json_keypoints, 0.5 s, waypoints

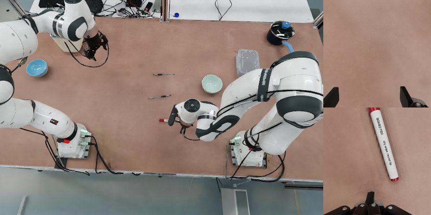R 74 -144 29, 1 0 -100, 96 -28 1, 1. L 421 366 258, 0 0 -100, 84 -54 0, 89. Camera -249 -24 1133, 38 2 -93, 5 -100 0
{"right": {"points": [72.6, -144.1, 149.5, 63.7, -141.4, 29.4, 83.5, -147.2, 29.5]}, "left": {"points": [421.2, 365.6, 378.1, 467.1, 336.6, 258.1, 375.5, 395.3, 258.2]}}

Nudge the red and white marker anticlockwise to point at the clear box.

{"right": {"points": [77.7, -130.2, 141.2, 67.8, -127.8, 21.2, 87.3, -133.2, 21.2]}, "left": {"points": [421.1, 365.6, 378.1, 467.0, 336.6, 258.1, 375.5, 395.3, 258.2]}}
